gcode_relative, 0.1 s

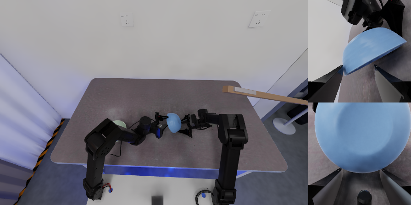R 394 -141 12, 4 88 -47, 100 -6 -2, 62. L 389 -52 94, 57 -80 -22, -43 -6 -90, 51. Camera -63 8 800, 65 3 -76, 5 -100 0

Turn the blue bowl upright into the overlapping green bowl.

T1 G91 G1 X-0.1 Y0.3 Z1.1 A0.0 B0.0 C0.0 S60.7
T2 G91 G1 X2.6 Y-3.8 Z7.4 A0.3 B-4.3 C-0.7 S30.8
